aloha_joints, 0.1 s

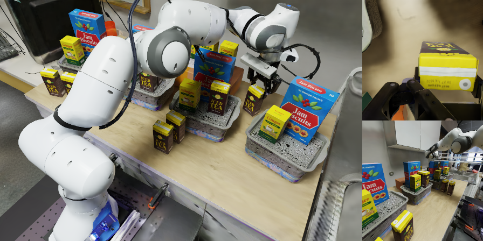R joints -3 51 -30 -64 22 105 -9, 695 -266 102, -7 2 -100, 37 93 -1, 63. Camera -161 -398 790, 59 34 -73, 52 -85 2
[-0.044, 0.890, -0.527, -1.111, 0.383, 1.830, -0.152, 0.71]

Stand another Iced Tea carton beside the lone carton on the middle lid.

[-0.040, 0.871, -0.526, -1.140, 0.387, 1.835, -0.158, 0.26]
